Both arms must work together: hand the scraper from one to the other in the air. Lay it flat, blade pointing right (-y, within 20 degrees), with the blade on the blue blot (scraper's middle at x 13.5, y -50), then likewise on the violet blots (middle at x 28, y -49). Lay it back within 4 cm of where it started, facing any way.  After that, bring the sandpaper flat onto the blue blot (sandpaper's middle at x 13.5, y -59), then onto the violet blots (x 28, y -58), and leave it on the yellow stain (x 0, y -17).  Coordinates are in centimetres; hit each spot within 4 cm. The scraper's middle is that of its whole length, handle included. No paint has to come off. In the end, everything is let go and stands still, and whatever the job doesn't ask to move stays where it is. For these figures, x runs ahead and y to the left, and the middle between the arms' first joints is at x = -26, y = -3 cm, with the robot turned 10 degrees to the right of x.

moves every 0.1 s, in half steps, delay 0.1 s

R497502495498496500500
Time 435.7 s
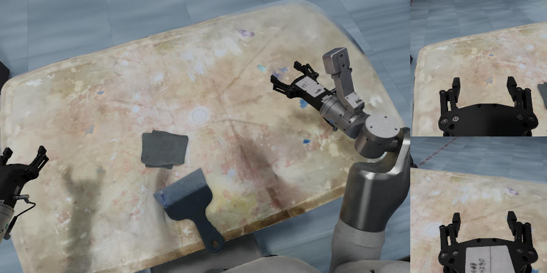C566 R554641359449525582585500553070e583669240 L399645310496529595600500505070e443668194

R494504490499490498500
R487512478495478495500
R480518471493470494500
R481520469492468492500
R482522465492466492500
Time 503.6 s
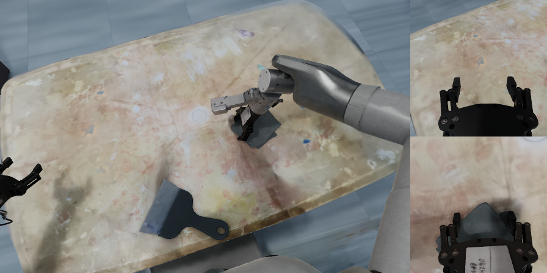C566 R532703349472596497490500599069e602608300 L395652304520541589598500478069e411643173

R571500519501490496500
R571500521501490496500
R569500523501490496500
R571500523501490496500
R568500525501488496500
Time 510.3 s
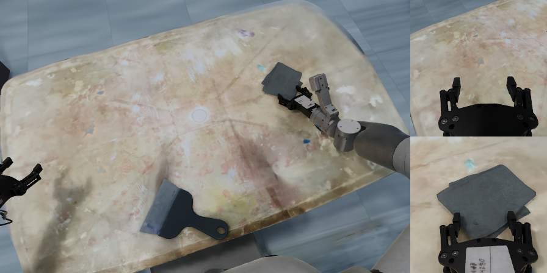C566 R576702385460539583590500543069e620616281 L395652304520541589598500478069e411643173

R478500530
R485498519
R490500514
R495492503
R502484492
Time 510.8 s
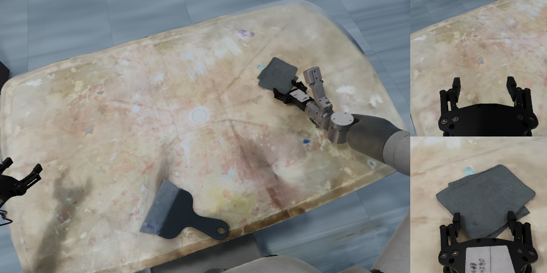C566 R573701389460539583590500544069e618617283 L395652304520541589598500478069e411643173

R506470491
R508462494
R503474497
R502488500
hold
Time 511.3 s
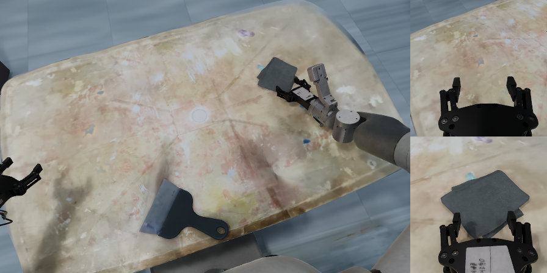C566 R574696387460539583590500544069e621614281 L395652304520541589598500478069e411643173

hold
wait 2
R499492506498502500500
R498486510496502499500
R491474527491502496500
R488468542485502492500
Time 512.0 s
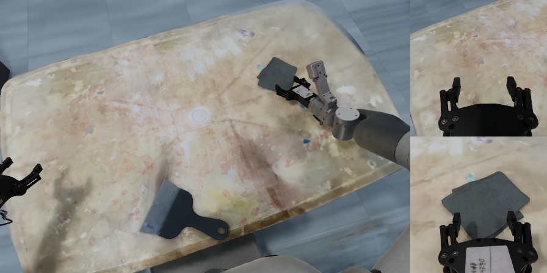C566 R573695389461543581590500543069e621613281 L395652304520541589598500478069e411643173

R479464561487502495500
R475474568485502494500
R475488568483502492500
R474490572485502492500
R475500570483502494500
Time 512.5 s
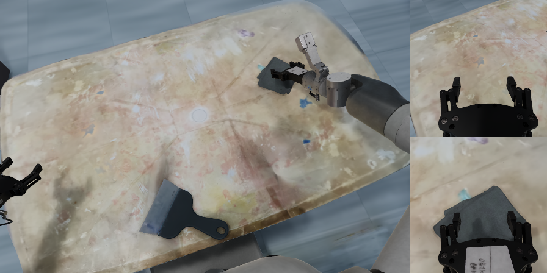C566 R570691403467559574591500541069e613612290 L395652304520541589598500478069e411643173

R475504570483504494500
R479514563485504492500e412528551
R479524555485502492500e394534547
R486540532488502497500
R491542519493502496500
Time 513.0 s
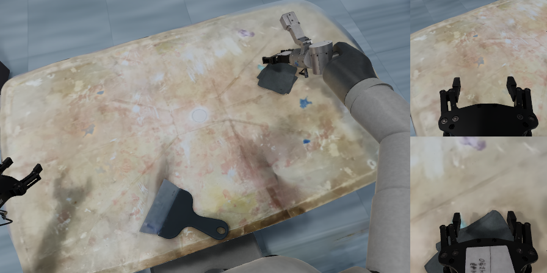C566 R564696419472571564592501539069e593617302 L395652304520541589598500478069e411643173

R504538499
R502528490
R509516481
R512508474498500500500
R512502468490496498500
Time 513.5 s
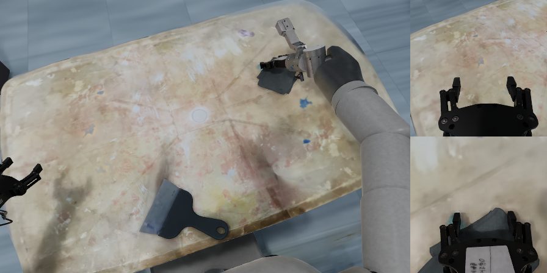C566 R566702416474574563592500538069e588619303 L395652304520541589598500478069e411643173

R508500465485494494500
R507500463480494491500
R508500457476494490500
R511500453476492488500
R514500450476490488500
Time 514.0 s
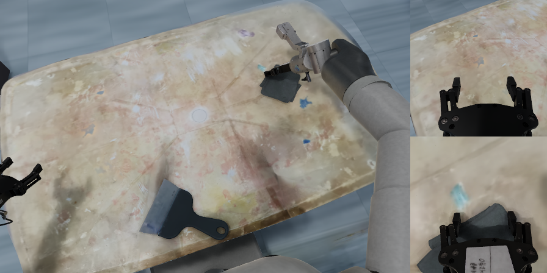C566 R568703405478586545590500543069e594614302 L395652304520541589598500478069e411643173

R517500445476490488500
R520500441479490487500
R521500437482488489500e532488485
R522500435483488492500e540492481
R522500435489490495500
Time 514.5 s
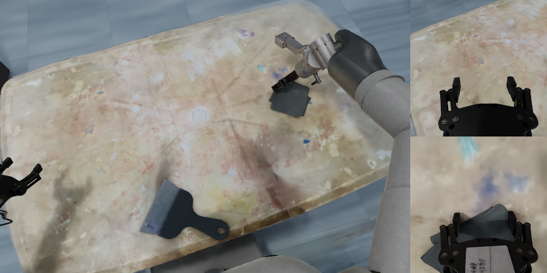C566 R573703391484595528586499551069e599609301 L395652304520541589598500478069e411643173

R522500435493490496500
R528502437494490499500
R529502439496490499500
R517500463498494500500
R513500470500494500500
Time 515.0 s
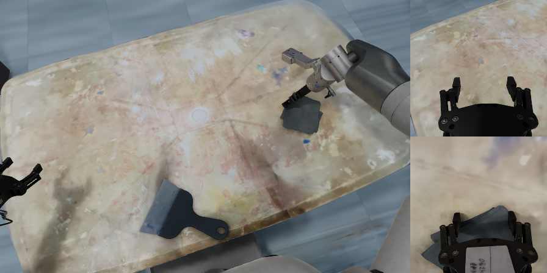C566 R580703375485597521581500558069e611606293 L395652304520541589598500478069e411643173

R514500466502492500500
R515500473
R508500483
R503500488500496500500
R500492498
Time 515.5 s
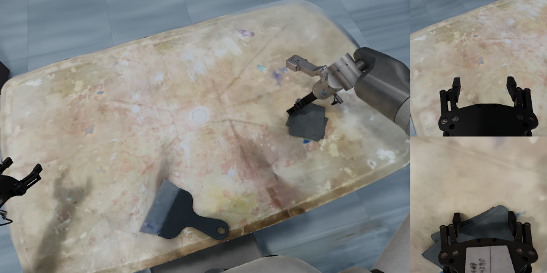C566 R583703369484597520579500562069e616604289 L395652304520541589598500478069e411643173

R492484508
R491472512
R489464510
R492474506
R495490503
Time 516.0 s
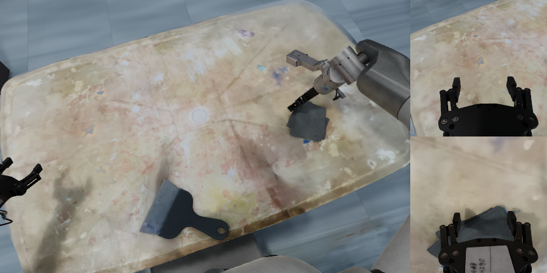C566 R581697371484597521578500562069e616603289 L395652304520541589598500478069e411643173

hold
hold
R500498498498496500500
R502496499497492497500
R506490501495480495500
R509484498491470494500
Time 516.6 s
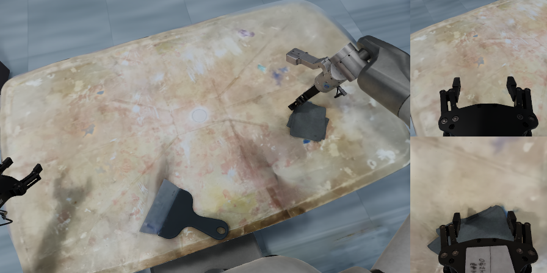C566 R582696370484597518575500566069e616602289 L395652304520541589598500478069e411643173

R514482501492466490500
R518486500495464488500
R521490499494464490500
R525492498493466488500
R525494498493466486500
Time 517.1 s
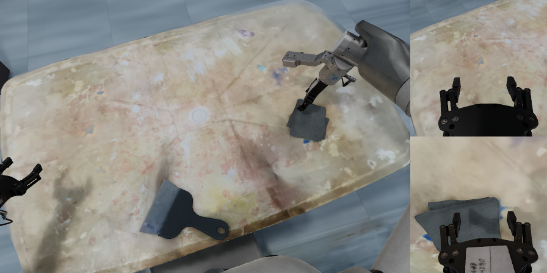C566 R586693369489599507550500586069e611598294 L395652304520541589598500478069e411643173

R523496497495464488500
R526498496495464486500
R528498494495464486500
R524498495495464486500
R526500496497464485500
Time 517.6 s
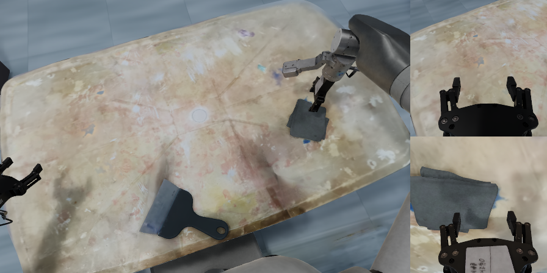C566 R593693369499600501519500598069e607595296 L395652304520541589598500478069e411643173

R524502495499464485500
R524504493497464487500
R526504494499464487500
R526504494499464485500
R524506493501464486500
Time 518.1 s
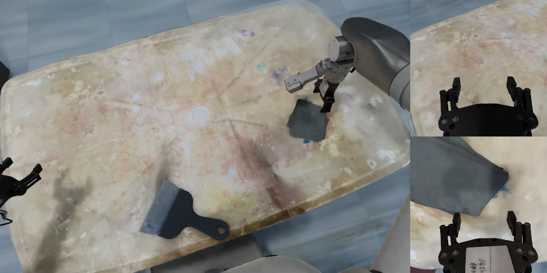C566 R599694368511599502485499599069e607594296 L395652304520541589598500478069e411643173

R524508493503464486500e520508484
R522512493503464486500e525514483
R516518492502466490500
R510526492500472492500
R510532492500480492500
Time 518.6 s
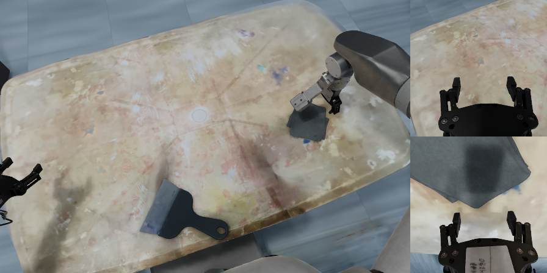C566 R604697368520597512453499588069e611595293 L395652304520541589598500478069e411643173

R502532490499490494500
R495530488e502522499
R488518489e505520495
R484510482
R478504478
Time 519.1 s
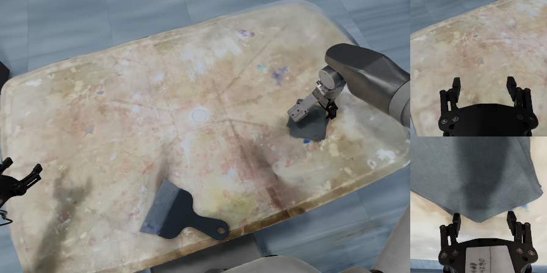C566 R602703366522597514449499586069e612598293 L395652304520541589598500478069e411643173

R473502477
R466500471
R461500466
R454500460
R451498457
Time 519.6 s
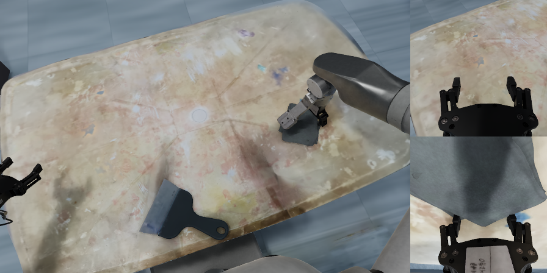C566 R592703359522597514450499586069e613597292 L395652304520541589598500478069e411643173

R447498456
R447500456
R447500456
R443500455
R443500453
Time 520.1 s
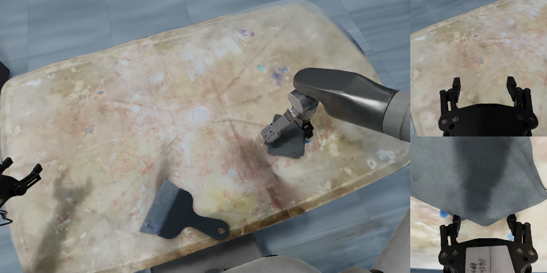C566 R580703349522597513450499587069e613597292 L395652304520541589598500478069e411643173

R443500453498496501500
R443500453
R445500456
R443500455
R443502453498498501500
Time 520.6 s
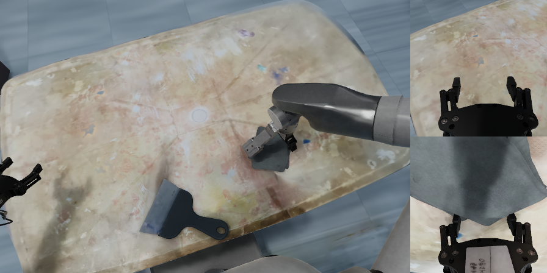C566 R565703338521597513449499586069e609597295 L395652304520541589598500478069e411643173

R443502453
R445502456498498501500
R443500455
R443500455497498503500
R443502455495498503500
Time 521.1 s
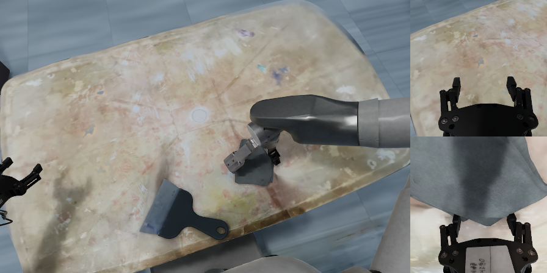C566 R551703327519597512449499586069e603599299 L395652304520541589598500478069e411643173

R445502456497498503500
R443502453
R443502453495498503500
R441502455495496503500
R444500458497498503500
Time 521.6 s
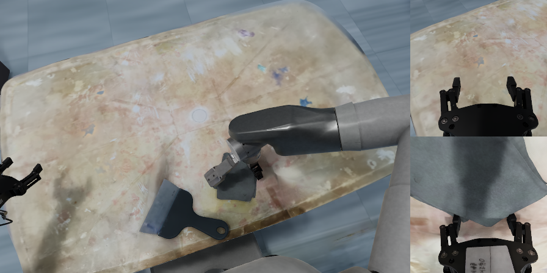C566 R536703316516598510449500586069e596602303 L395652304520541589598500478069e411643173

R451500457
R457502465497498503500
R469502476
R483502486
R497494495
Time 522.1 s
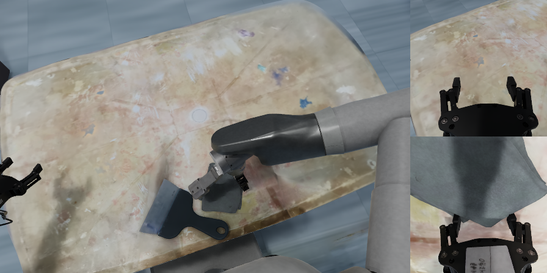C566 R526703308513599508449500586069e590605306 L395652304520541589598500478069e411643173

R506490501
R513468505498500501500
R517450508497500503500
R517440514495500513500
R518440512489500520500
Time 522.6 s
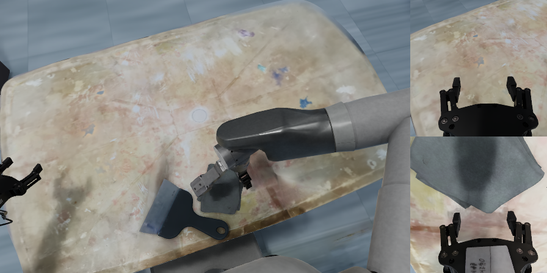C566 R528696308510599506448500586069e594601304 L395652304520541589598500478069e411643173

R521438515487502521500e574462458
R521438515489502522500e567464454
R522438520490500522500
R523440516487500521500
R519452517490502516500
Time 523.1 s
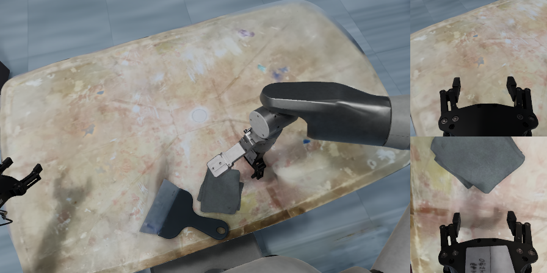C566 R532681311490599493448501585069e611594293 L395652304520541589598500478069e411643173

R515464514495502511500
R509482504497500505500
R505494503
hold
hold
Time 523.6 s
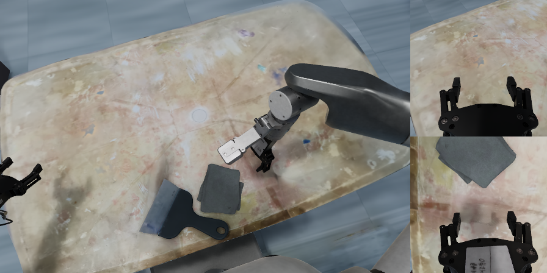C566 R534675313482598489449500586069e617594288 L395652304520541589598500478069e411643173

hold
hold
hold
hold
hold
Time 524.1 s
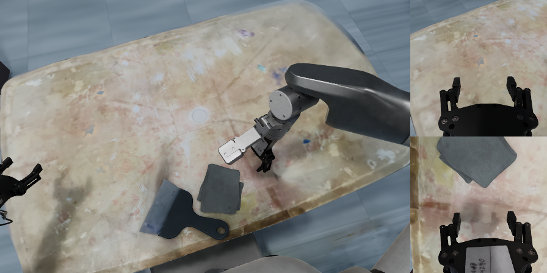C566 R534674313482598489448500586069e617594288 L395652304520541589598500478069e411643173

hold
hold
hold
hold
hold
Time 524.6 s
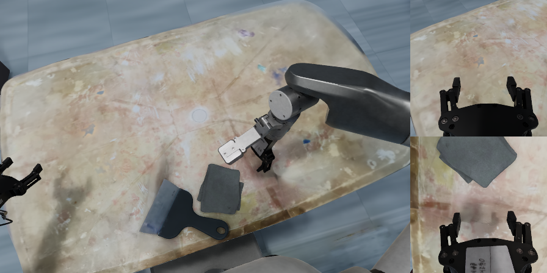C566 R534674313482598489448500586069e617594288 L395652304520541589598500478069e411643173

hold
hold
hold
hold
hold
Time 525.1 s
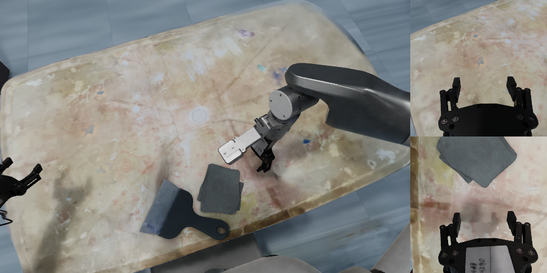C566 R534674313482598489448500586069e617594288 L395652304520541589598500478069e411643173

done
